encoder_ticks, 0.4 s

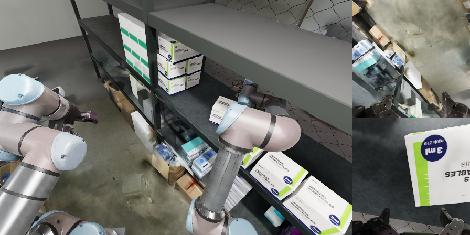R joints 63 -59 80 -138 -96 12, 758 -544 201, 36 -31 -88, 64 77 0, 88. L joints 72 -127 112 -103 -82 -16, 371 333 424, 49 -1 -87, -1 100 -2, 87. Camera -96 -9 931, 70 -5 -72, -3 -100 3
2761,1382,2955,475,956,2185,88,2869,603,3323,880,1114,1864,87

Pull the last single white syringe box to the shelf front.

2821,1535,2725,555,975,2158,88,2869,603,3323,880,1114,1864,87
